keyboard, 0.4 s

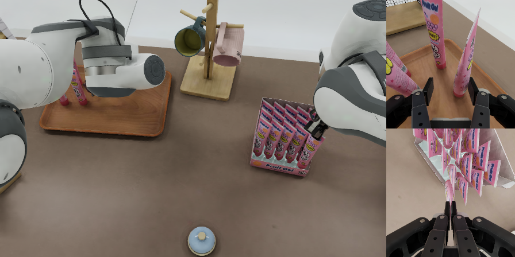R 285 671 451, 1 100 1, 74 -2 67, 5. L -306 789 745, -62 60 50, 63 0 78, 57. Camera 851, -1 82 57, 100 1 0

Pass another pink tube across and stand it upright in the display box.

R> f2 x4 L> d1 r1 x1
